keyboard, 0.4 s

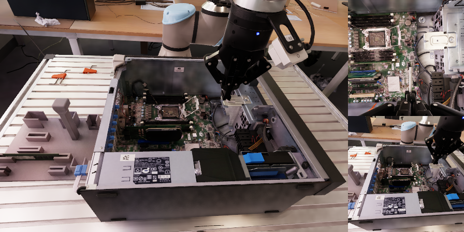R 134 263 327, 0 100 0, 100 0 2, 2. Camera 484, 5 73 69, 100 -7 0

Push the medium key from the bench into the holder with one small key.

> a72 w5 e1 x2
